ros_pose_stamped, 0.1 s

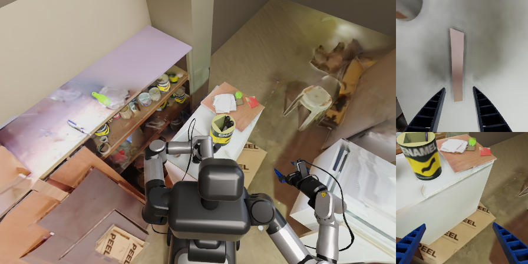R 233 -418 220, 74 30 -60, 38 -93 0, 102. L 345 52 16, 14 17 -98, 73 -68 -1, 42. Camera -125 40 1245, 48 2 -88, 3 -100 0
right_pose: {position: {x: 0.2332, y: -0.4175, z: 0.2198}, orientation: {x: -0.878, y: -0.173, z: -0.438, w: 0.085}}
right_gripper: {position: 0.1022}
left_pose: {position: {x: 0.3454, y: 0.0524, z: 0.0160}, orientation: {x: -0.911, y: -0.398, z: -0.099, w: 0.051}}
left_gripper: {position: 0.0417}

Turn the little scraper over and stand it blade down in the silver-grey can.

left_pose: {position: {x: 0.3414, y: 0.0499, z: 0.0159}, orientation: {x: -0.910, y: -0.393, z: -0.122, w: 0.053}}
left_gripper: {position: 0.0415}
